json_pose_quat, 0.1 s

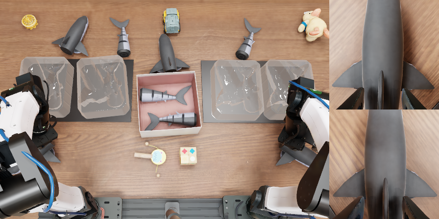R 187 -378 71, -25 -33 -91, -83 56 2, 37. L 199 405 72, -28 31 -91, 77 64 -1, 38. Camera 28 38 907, 31 -2 -95, -1 -100 1
{"right": {"position": [0.187, -0.378, 0.071], "rotation": [0.191, 0.460, -0.862, 0.091], "gripper": 0.037}, "left": {"position": [0.199, 0.405, 0.072], "rotation": [0.196, -0.415, -0.885, -0.084], "gripper": 0.038}}

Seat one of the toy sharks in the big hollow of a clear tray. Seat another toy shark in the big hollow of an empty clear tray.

{"right": {"gripper": 0.033}, "left": {"position": [0.198, 0.405, 0.071], "gripper": 0.033}}
